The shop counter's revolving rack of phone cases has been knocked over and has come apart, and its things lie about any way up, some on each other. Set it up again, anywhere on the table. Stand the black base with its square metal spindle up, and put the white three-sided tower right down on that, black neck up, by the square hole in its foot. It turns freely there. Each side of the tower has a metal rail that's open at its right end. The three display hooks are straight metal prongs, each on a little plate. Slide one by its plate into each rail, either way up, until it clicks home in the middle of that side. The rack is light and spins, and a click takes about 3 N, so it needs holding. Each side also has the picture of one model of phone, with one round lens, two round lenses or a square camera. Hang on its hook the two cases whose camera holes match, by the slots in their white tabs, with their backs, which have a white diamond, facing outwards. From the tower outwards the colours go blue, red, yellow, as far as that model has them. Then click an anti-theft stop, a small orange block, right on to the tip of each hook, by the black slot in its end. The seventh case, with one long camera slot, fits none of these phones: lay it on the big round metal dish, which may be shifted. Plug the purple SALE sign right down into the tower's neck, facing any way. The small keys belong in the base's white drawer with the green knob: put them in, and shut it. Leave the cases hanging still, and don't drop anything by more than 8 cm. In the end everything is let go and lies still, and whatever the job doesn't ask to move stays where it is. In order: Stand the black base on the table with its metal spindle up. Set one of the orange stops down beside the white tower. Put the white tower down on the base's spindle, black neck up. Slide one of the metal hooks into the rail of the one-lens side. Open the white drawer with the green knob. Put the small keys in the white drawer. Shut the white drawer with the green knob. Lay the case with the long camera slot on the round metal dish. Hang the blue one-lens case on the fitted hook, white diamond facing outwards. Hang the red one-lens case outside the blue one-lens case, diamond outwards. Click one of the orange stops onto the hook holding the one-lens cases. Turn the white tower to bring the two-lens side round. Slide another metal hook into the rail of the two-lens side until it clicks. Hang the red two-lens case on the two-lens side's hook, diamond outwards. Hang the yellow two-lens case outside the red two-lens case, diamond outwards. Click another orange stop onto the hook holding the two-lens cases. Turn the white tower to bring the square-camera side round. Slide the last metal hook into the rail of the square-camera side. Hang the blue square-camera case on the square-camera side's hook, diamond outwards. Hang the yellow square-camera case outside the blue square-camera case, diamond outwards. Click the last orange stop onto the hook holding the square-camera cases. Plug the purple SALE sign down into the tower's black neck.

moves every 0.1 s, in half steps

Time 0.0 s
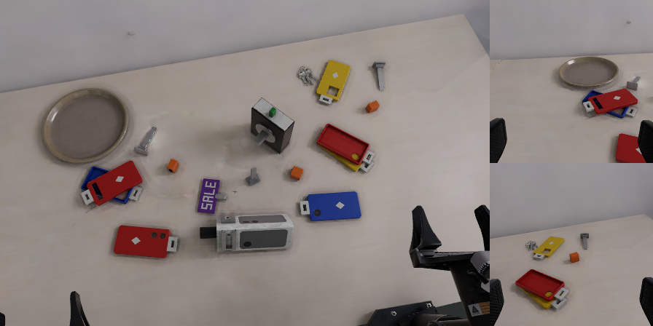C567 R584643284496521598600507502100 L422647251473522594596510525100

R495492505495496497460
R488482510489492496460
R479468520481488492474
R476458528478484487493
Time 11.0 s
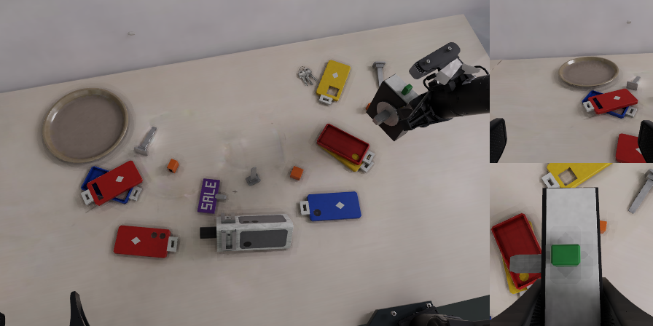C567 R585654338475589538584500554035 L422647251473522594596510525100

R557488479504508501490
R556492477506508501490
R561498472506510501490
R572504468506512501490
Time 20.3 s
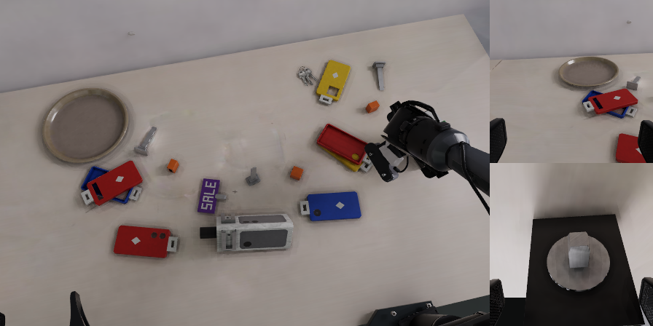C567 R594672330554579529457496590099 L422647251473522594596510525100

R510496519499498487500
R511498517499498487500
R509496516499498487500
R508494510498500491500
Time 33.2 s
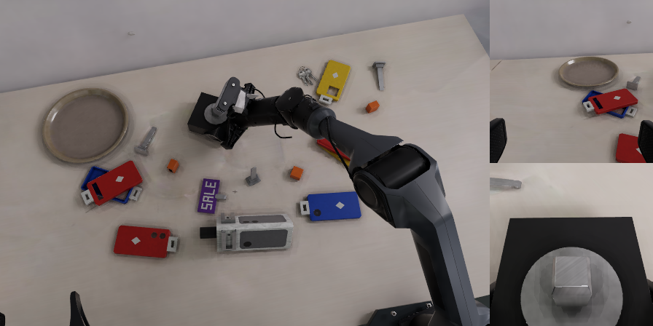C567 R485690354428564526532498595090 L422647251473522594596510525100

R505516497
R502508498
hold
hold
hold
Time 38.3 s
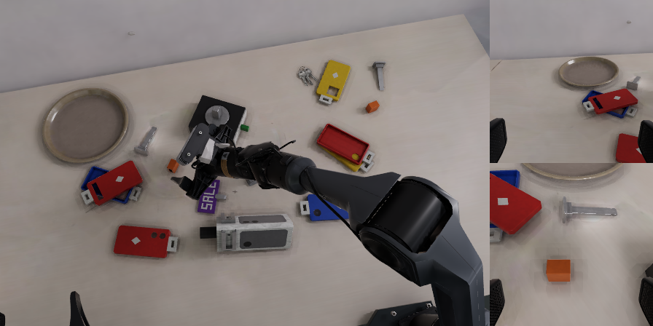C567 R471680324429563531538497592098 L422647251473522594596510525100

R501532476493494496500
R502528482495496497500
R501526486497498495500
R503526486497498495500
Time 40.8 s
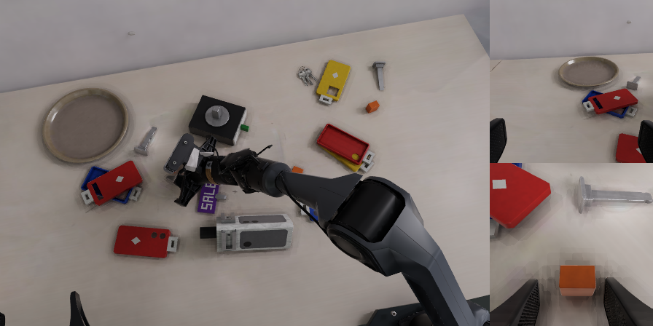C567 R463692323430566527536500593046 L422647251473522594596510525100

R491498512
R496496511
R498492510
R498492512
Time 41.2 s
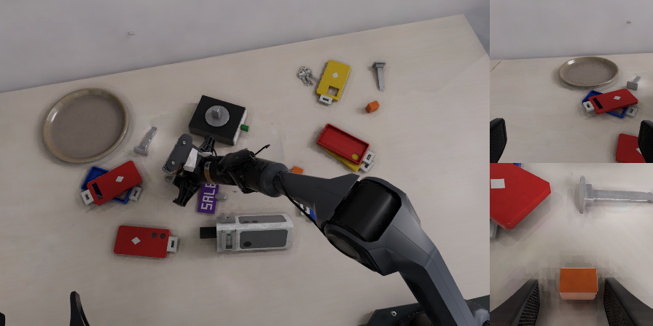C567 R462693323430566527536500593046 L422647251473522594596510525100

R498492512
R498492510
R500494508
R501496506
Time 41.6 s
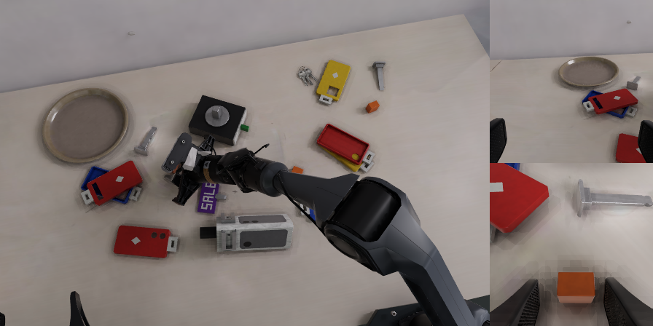C567 R462692324430566528537500593046 L422647251473522594596510525100

R499496504
R500496502
hold
hold
hold
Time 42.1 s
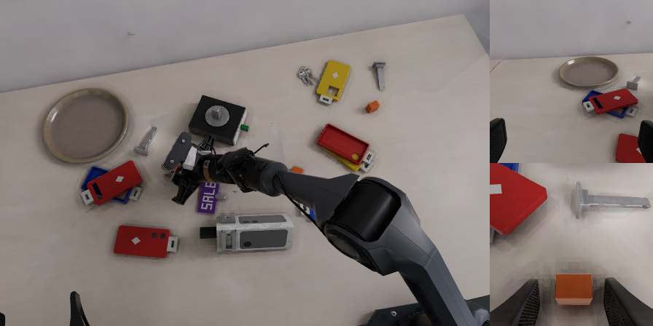C567 R462692324430566528537500593046 L422647251473522594596510525100

R500500500500500502460
R500500500500500502460
R500500500500500500469
R502502498500502500477
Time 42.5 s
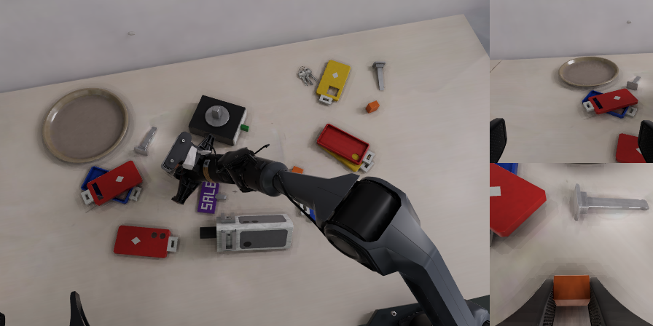C567 R462692325430565529538499593023 L422647251473522594596510525100

R502502498500500500477
R502502498500500500477
R500492498
R500484498
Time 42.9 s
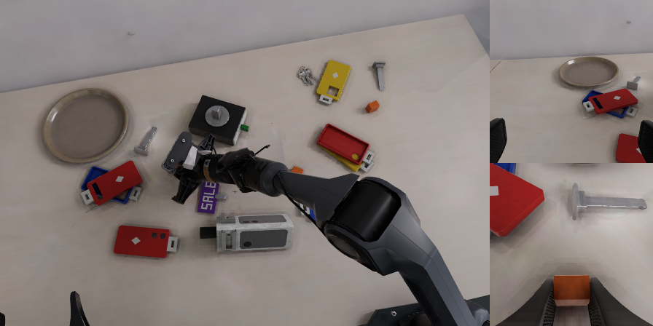C567 R462692325430565529538499592023 L422647251473522594596510525100

R500478500
R502472502
R500468502
R498466502
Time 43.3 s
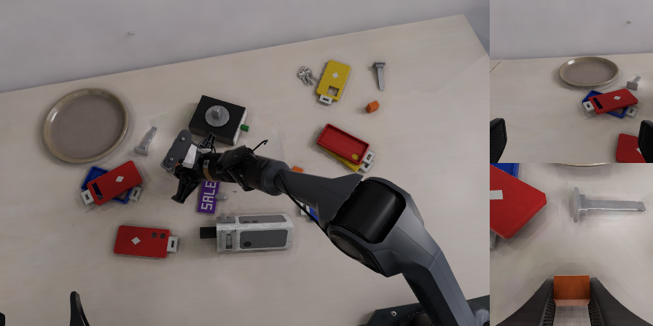C567 R462689324430566529538500593023 L422647251473522594596510525100

R492456490504500501490
R486448477508500502490
R482446459519492498490
R482452447528486492490
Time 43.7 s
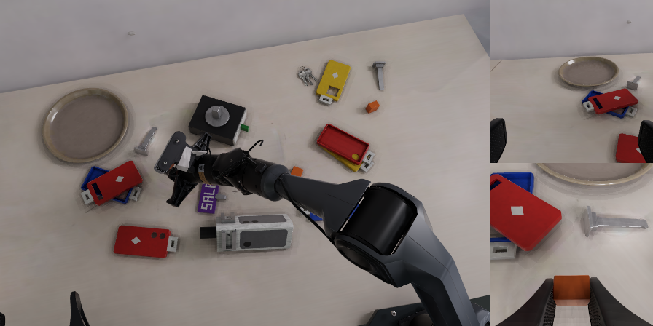C567 R460683320430565530535494593023 L422647251473522594596510525100

R487462442536480485490
R494468442539478481490
R500472443539476479490
R503474446537476479490
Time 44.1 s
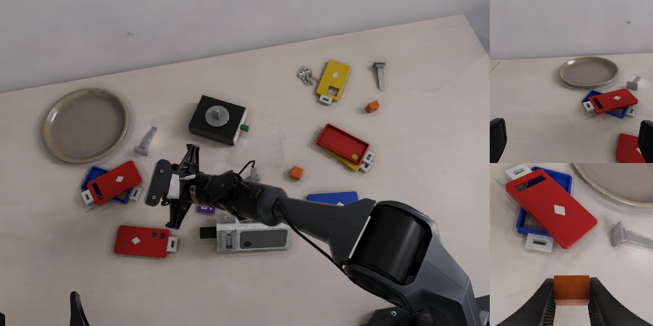C567 R459678310433566534521473594023 L422647251473522594596510525100

R507478446537476477490
R509480447538474475490
R513484449538474473490
R514486450538472473490
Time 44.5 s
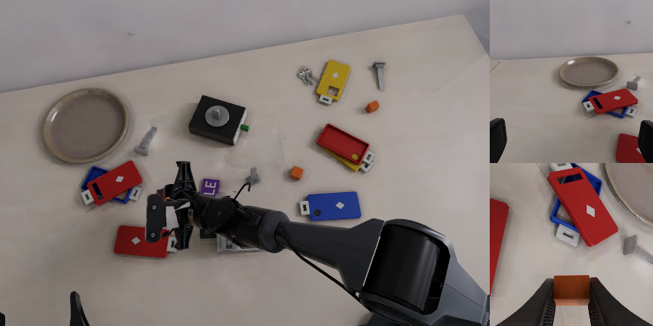C567 R460676300436567537501452588023 L422647251473522594596510525100

R518488451534474472490
R522490452532474472490
R524492452532474472490
R526494454532474474490
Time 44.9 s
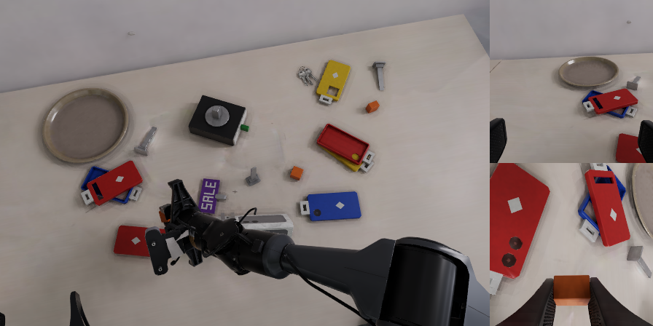C567 R463675292441570540479438576023 L422647251473522594596510525100

R528496455532474472490
R530496455530474472490
R531496457531472470490
R533498458528472471490
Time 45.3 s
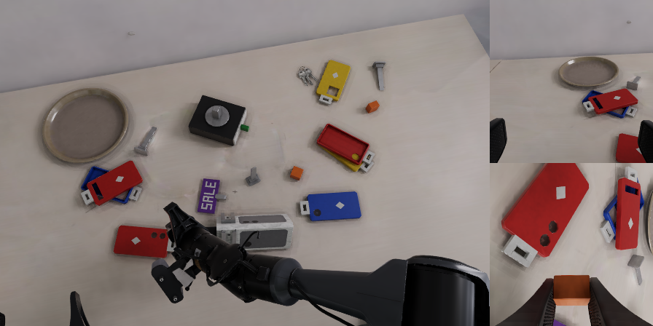C567 R468675284445572543456432559023 L422647251473522594596510525100

R537500461528472471490
R539500461528472471490
R539500461528472471490
R540502463527472469490
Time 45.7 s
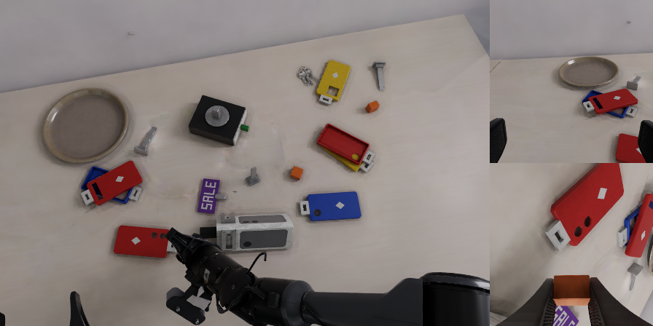C567 R474676277450574546436433538023 L422647251473522594596510525100

R542504466527472469490
R544504466525472468490
R545504469525472468490
R545504469525472468490
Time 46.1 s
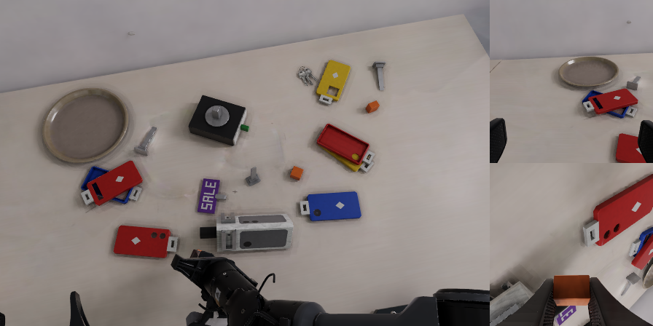C567 R479676272455575548422441519023 L422647251473522594596510525100

R547506471525472468490
R548506473523470468490
R550506476523470466490
R550506478523470466490
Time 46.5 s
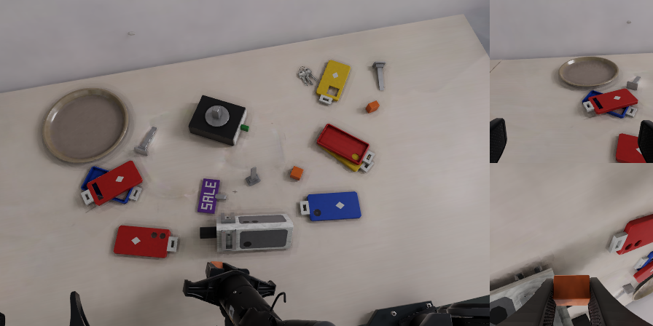C567 R487678266461577551410457495023 L422647251473522594596510525100

R551508480523472466490
R551510480523472466490
R551510482521472466490
R552510484521472466490
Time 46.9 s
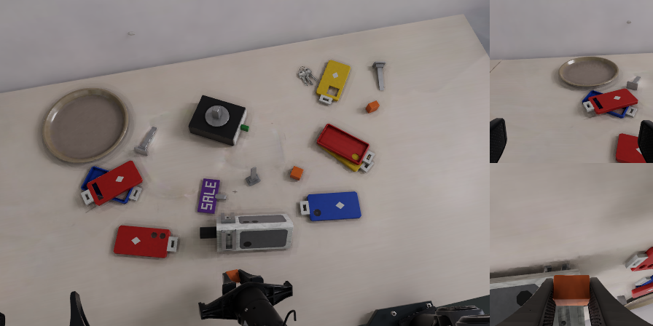C567 R495680262466577554406477474023 L422647251473522594596510525100

R549512490521472468490
R547516491521474470490
R538520496517478475490
R529522498517480479490
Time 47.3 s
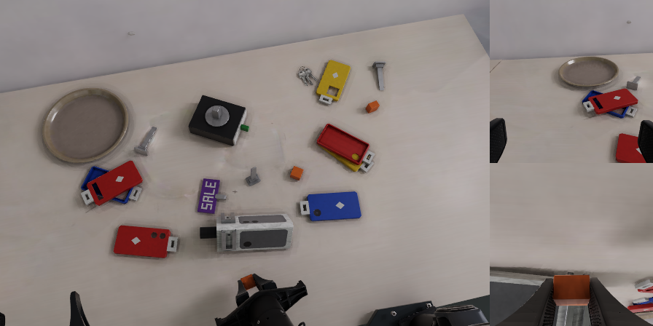C567 R502683260470577557408494460023 L422647251473522594596510525100

R516528499511488486490
R510532502508492491490
R505530503505496495490
R504522503
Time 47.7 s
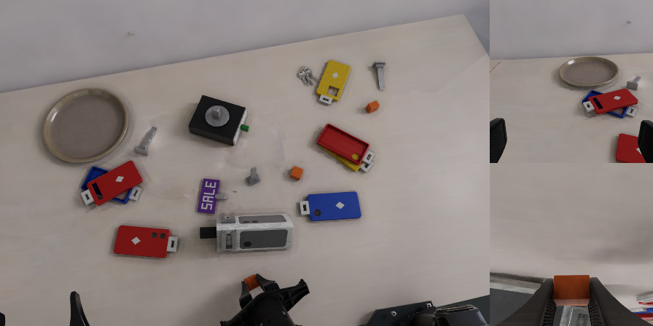C567 R503686260471576559410500456023 L422647251473522594596510525100

R502520500
R502522498
R502526498
R503528496
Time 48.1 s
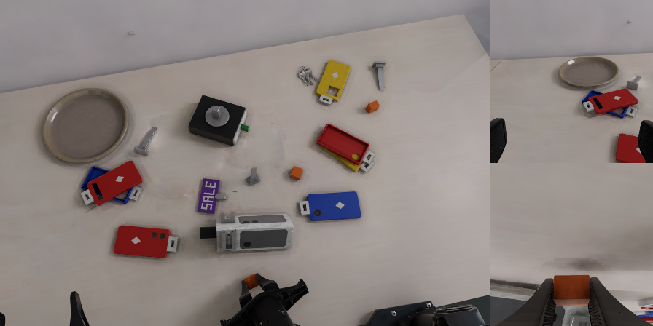C567 R503689260471575560410500456023 L422647251473522594596510525100

R503524496
R503518496
R503514496
R503510496
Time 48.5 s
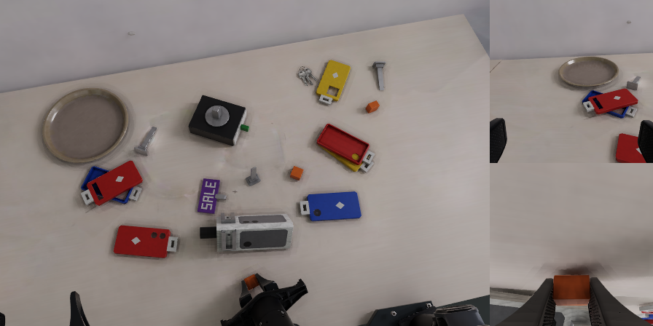C567 R503690260471575560410500456023 L422647251473522594596510525100

R503510496
R503508496
R502506498
hold
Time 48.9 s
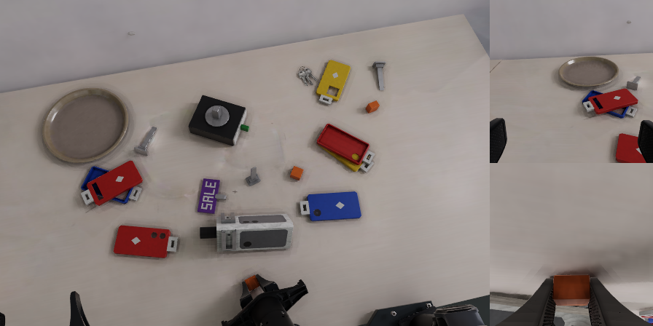C567 R503691260471575559410501456023 L422647251473522594596510525100

hold
hold
R500502498500500500522 L501502504497502495460
R500502498500500500522 L505504507492502490460
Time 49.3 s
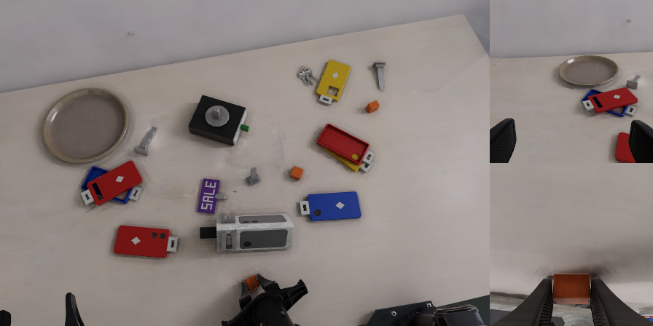C567 R503691260471575559410501456027 L422647251473523594596510525086

R503492495500500500517 L507508514487502483469
R506484489 L510504519486504481488
R510476484 L517504528483504472500
R512466482 L521506535483504466500
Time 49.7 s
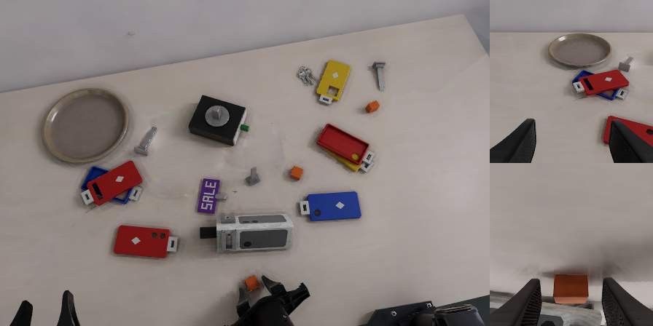C567 R504690257471576558411501454044 L424652254479538590598501522055

R512456480 L526508540484502460500
R517450479 L529508545484502458500
R515460489 L535508548485498456500
R511474498 L538508551487496454500
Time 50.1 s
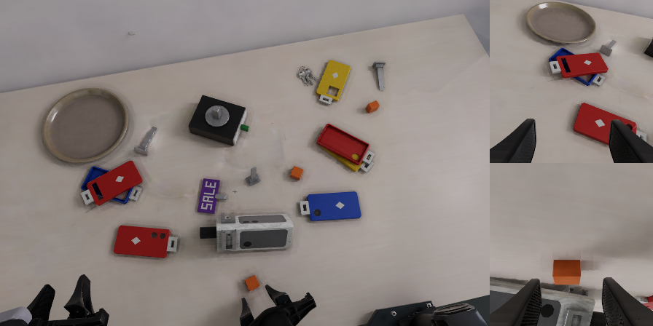C567 R506685253470576558411500454044 L429656260491553585596481521055

R505484505 L543510550489492453500
R505486507 L547510551489490453500
R503486507 L551510549491488453500
R503486507 L553510548491486453500
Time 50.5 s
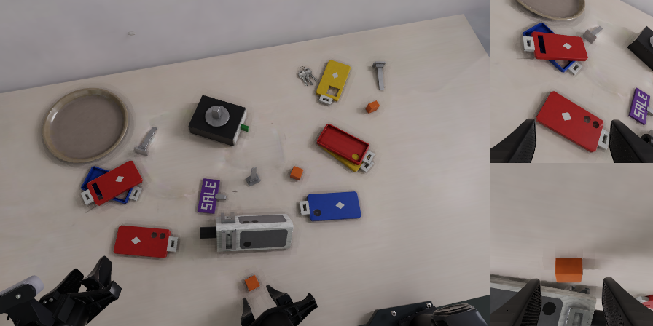C567 R506685253471576558411501454044 L437659267503561579587460528055

R503488507 L556512546491482453500
R501492504 L558512545491480453500
L561512541493478454500
L562512537493476456500
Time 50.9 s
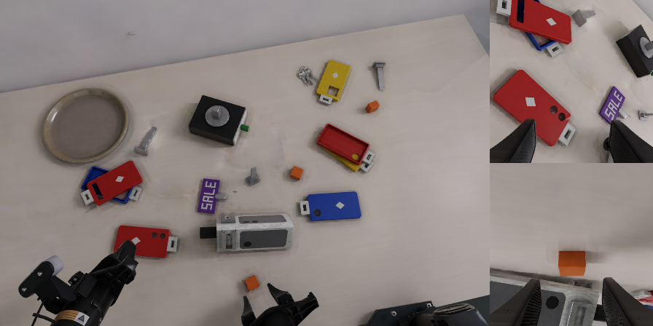C567 R506683254471575559411501455044 L447663273511565576571442539055

L563512533493474456500
L563514529492472458500
L564514526492470458500
L565514522492468460500
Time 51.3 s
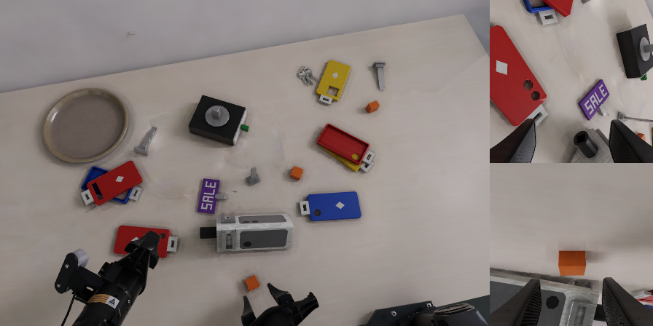C567 R506683254471575559411501455044 L458668276515567573550431553055

L566516518492466461500
L567520514492466461500
L567524510491464463500
L564526507492466468500
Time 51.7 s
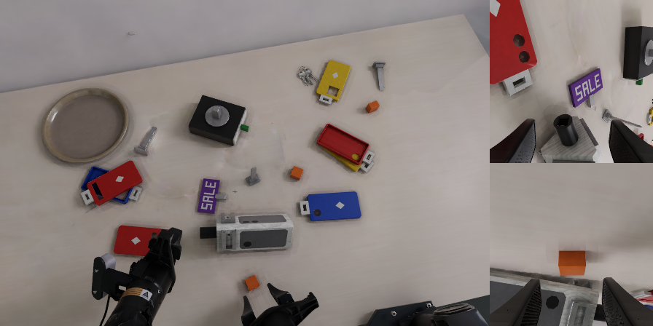C567 R506683254471575559411501455044 L469672277515568571525428564055

L548518506497474477500
L536518505497478485500
L531518507498484489500
L529518506498486491500
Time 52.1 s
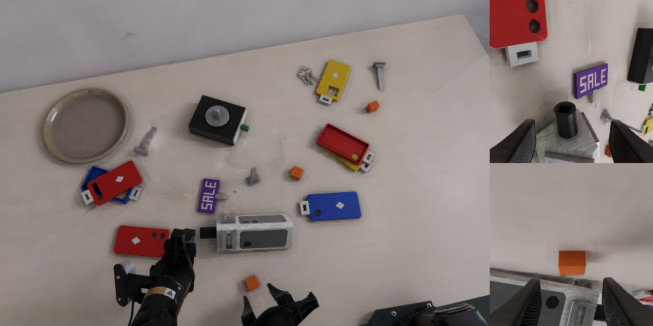C567 R506683254471575559411501455044 L474676278512569571512428568055

L525518505497488493500
L523514505497490493500
L520512504499490496500
L518510504499492496500
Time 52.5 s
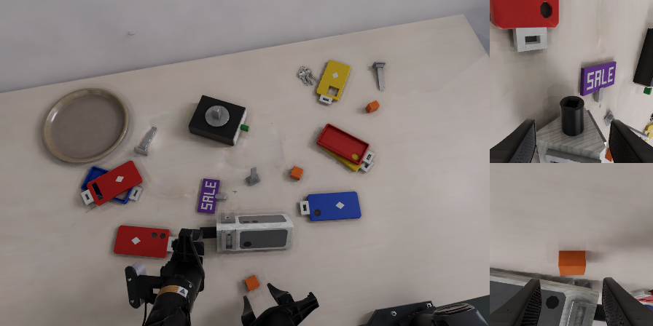C567 R506683254471575559411501455044 L478679278510570570506429570055

L518508504499492496500
L518508504499494496500
L514506503501494496500
L510504502
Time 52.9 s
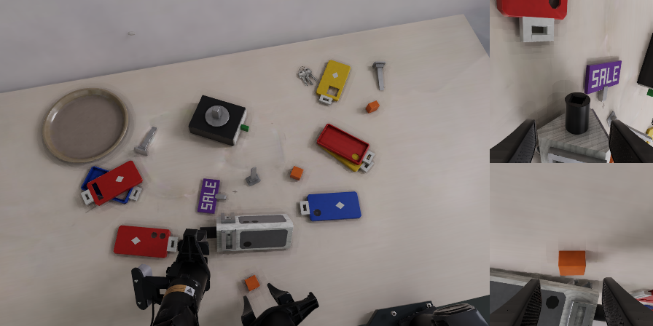C567 R506683254471575559411501455044 L480681278509571570503430571055

L507500504
L505498503
L505498503
L505498503
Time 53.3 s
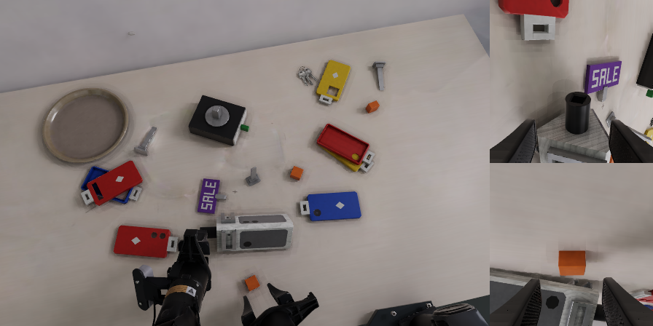C567 R506683254471575559411501455044 L480681278508571570501429571055

L504498503
hold
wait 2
L504506511
L508514522
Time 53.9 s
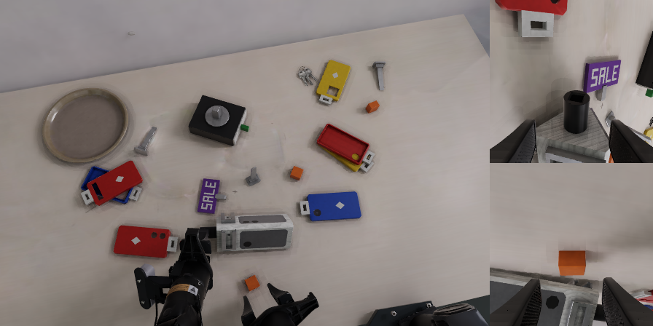C567 R506683254471575559411501455044 L480681278508570570501429571055

L506518528502502500500
L506518530
L502512521
L500510518
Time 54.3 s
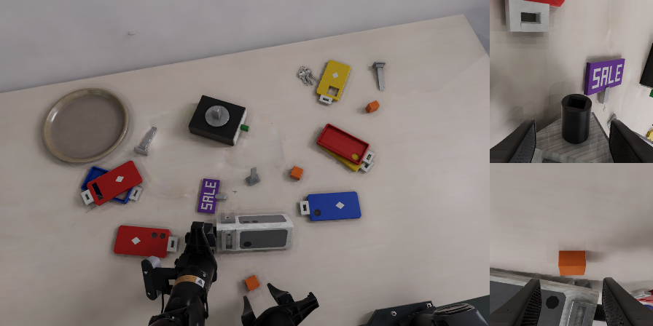C567 R506683254471575559411501455044 L482684282509570571501429570055

L498512518
L498512520
L499508514
L499506514
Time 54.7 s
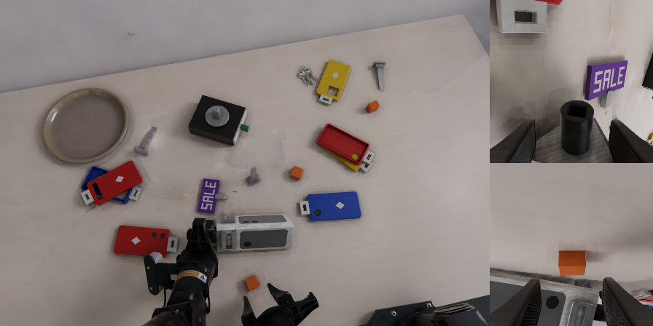C567 R506683254471575559411501455044 L482686284509570571502429570055

L499506514
L499508516
L497510516
L496506511
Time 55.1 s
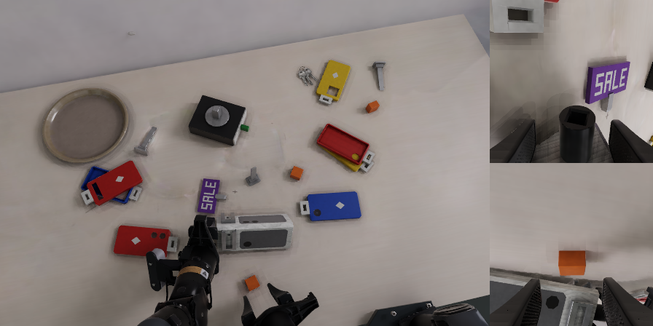C567 R506683254471575559411501455044 L483688286509570571502429571055

L496502507
L497498505
L497498505
L495498503
L495498503
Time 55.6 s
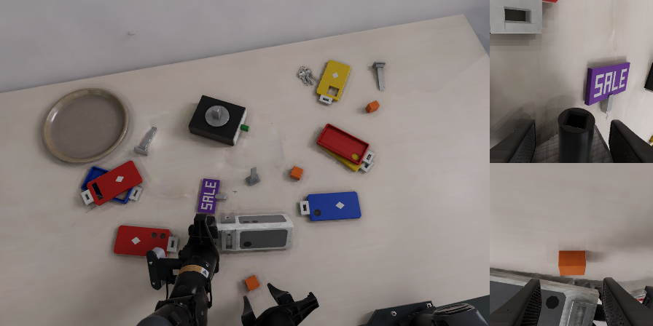C567 R506683254471575559411501455044 L483688287509570571501429570055

L497498504
hold
hold
hold
hold
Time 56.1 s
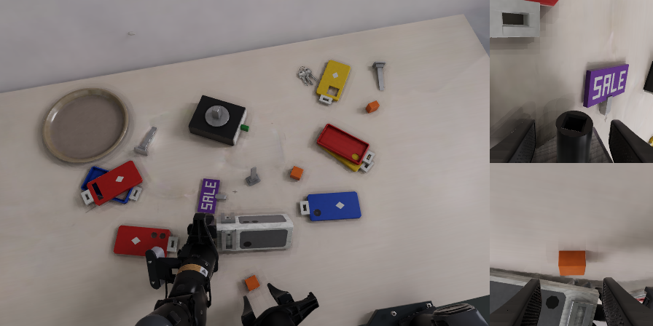C567 R506683254471575559411501455044 L482688287509570571501429570055

L500500500500500500460
L500500500500500500460
L500500500500500500461
L500500500500500500477
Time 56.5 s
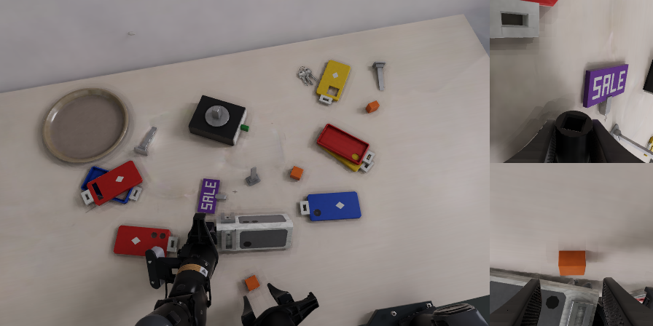C567 R506683254471575559411501455044 L482688287508570571502429570024

L500500500500500500478
L500500498500500500477
L500490498
L500482498
L500470498
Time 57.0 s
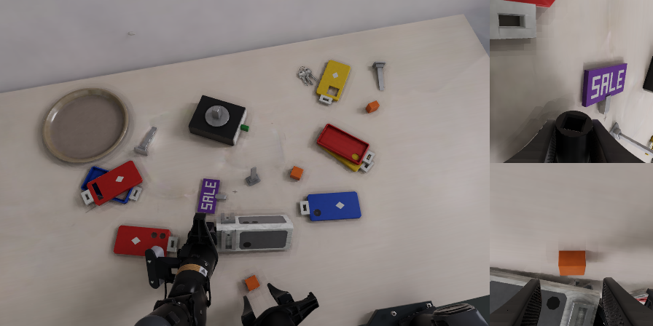C567 R506683254471575559411501455044 L482687287508570570504429570024

L500462498
L502452500
L504446503501496496490
L503440507503498496490
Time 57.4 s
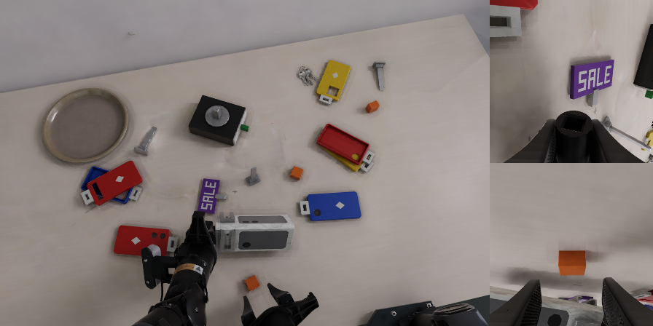C567 R506683254471575559411501455044 L482681286508571570505429571024

L505434507503502496490
L503422515509512504490
L504410521516520511490
L502406529523526519490
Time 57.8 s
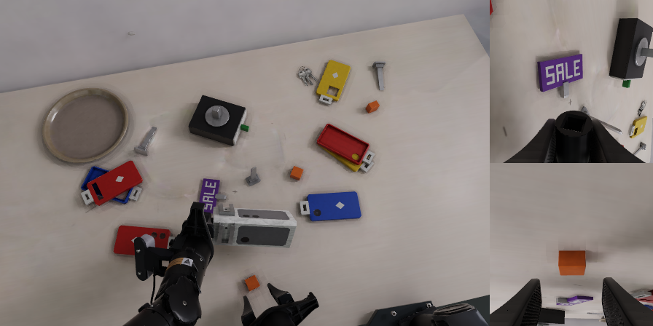C567 R506683254471575559411501455044 L482670289510567573514426566024

L503408535526528524490
L502414541525526526490
L503414544527526528490
L502416547527524528490
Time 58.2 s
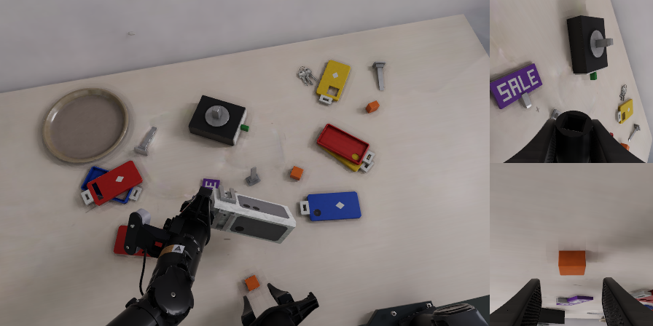C567 R506683254471575559411501455044 L481658295512559580537423552024

L502416549528522530490
L505416554528522530490
L507414557528520532490
L506414560528518534490
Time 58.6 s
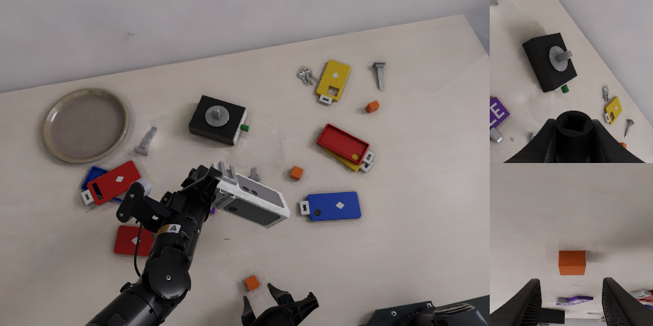C567 R506683254471575559411501455044 L482648303512551585555425537024

L507418563527518536490
L509422567525516538490
L508422569525514538490
L509422573525512538490
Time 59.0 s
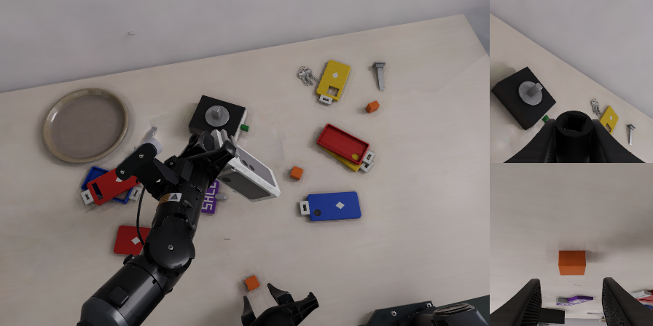C567 R506683254471575559411501455044 L484635316512540591576438517024

L509424575525510538490
L508428579525510538490
L508428581522508539490
L506432581522506539490
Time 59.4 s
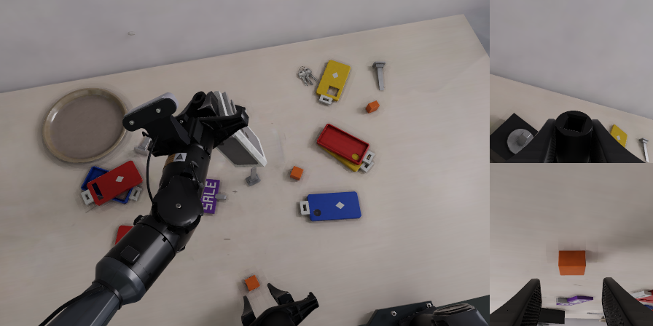C567 R506683254471575559411501455044 L485625330510531594590456505024

L506436579521506539490
L503452556515504526490
L500458557515502528490
L501460566518502532490
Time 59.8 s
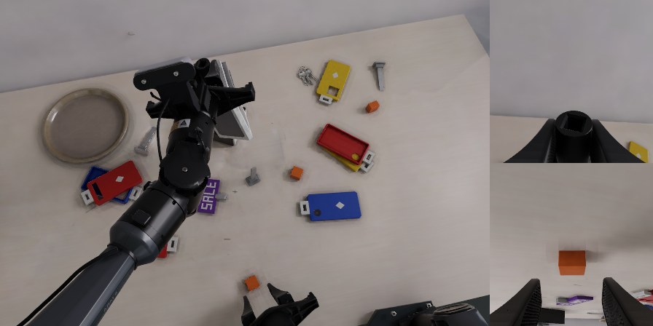C567 R506683254471575559411501455044 L486621340508526596596472500024

L502464551515502526490
L496474556515500528490
L495480562516500530490
L496480550514500523490
